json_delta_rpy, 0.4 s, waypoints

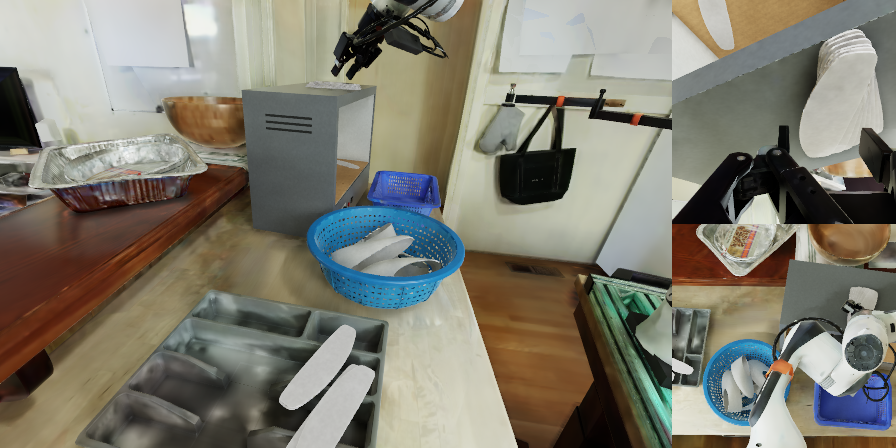R 762 -255 377, 61 -10 -79, 31 94 13, 52. Camera 403 608 401, 35 -83 -44, -92 -40 4

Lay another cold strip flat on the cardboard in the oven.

{"arm": {"position": {"x": 7.2, "y": 0.0, "z": -15.4}, "rotation": {"roll": -0.2, "pitch": -0.3, "yaw": 0.2}, "grip": 0.60}}
